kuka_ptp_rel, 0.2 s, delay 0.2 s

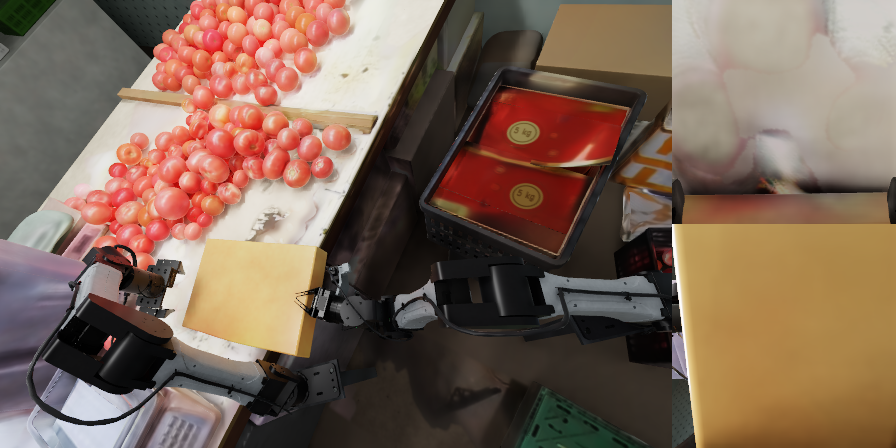R joints 78 151 89 59 17 91, 186 283 43, 48 87 -6, -2 -5 -100, 46. L joints 42 113 88 -53 -5 -28, 301 637 74, 8 20 -98, 94 -33 1, 98. Camera -7 7 728, 45 19 -87, -20 -93 -31

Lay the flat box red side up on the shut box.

R: PTP_REL {A1 -0.75, A2 -5.40, A3 -5.11, A4 -0.83, A5 -0.13, A6 0.23}
R: GRIP(30.1)
L: PTP_REL {A1 0.54, A2 2.10, A3 11.34, A4 -9.28, A5 0.22, A6 0.60}
